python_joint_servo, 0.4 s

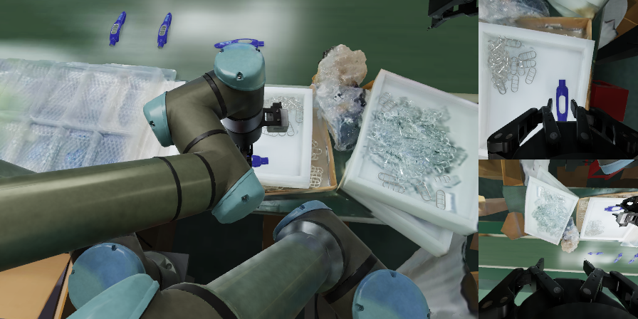R joints 45 -128 110 -95 -71 -41, 371 -286 441, 48 -2 -88, 0 100 -2, 88. L joints 36 -100 137 -127 -90 -151, 309 28 98, 1 0 -100, -99 -13 -1, 44. Camera -10 -23 761, 42 9 -90, 10 -99 -5
right.servo_j([0.782, -2.225, 1.919, -1.661, -1.240, -0.717])
right.gripper.move(0.088)
left.servo_j([0.626, -1.744, 2.385, -2.220, -1.563, -2.633])
left.gripper.move(0.044)

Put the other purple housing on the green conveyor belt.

left.servo_j([0.625, -1.697, 2.417, -2.298, -1.563, -2.634])
